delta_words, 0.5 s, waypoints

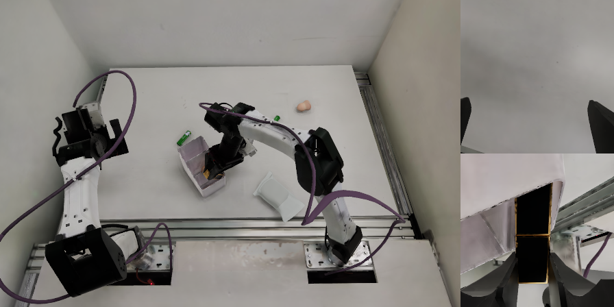R -72 828 409, -30 93 -21, 56 -1 -83, 22. L -387 751 451, -24 73 64, 95 3 32, 90. Camera 939, -1 86 50, 100 1 0

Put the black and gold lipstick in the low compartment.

R left 4 down 18 near 3 cw 1 close 22 L right 0 tipaway 0
